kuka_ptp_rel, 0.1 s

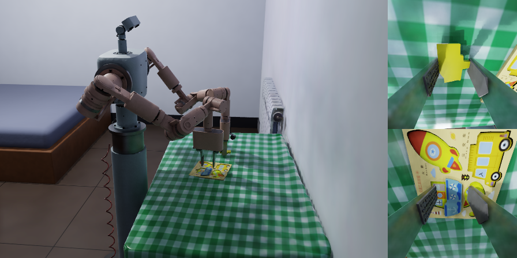R joints -37 104 40 -60 33 101 -26, 405 -13 40, 1 6 -100, 98 -20 0, 51. L joints -128 -95 140 -79 -29 105 -54, 481 181 28, 0 -6 -100, 0 -100 6, 46. Camera 518 -1776 869, -10 93 -34, 99 10 0

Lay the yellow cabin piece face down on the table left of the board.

R: PTP_REL {A1 0.06, A2 0.20, A3 0.02, A4 0.33, A5 -0.40, A6 0.08, A7 -0.08}
R: GRIP(49.8)
L: PTP_REL {A1 -0.21, A2 -0.24, A3 0.30, A4 0.72, A5 0.06, A6 -0.01, A7 0.04}
L: GRIP(41.8)
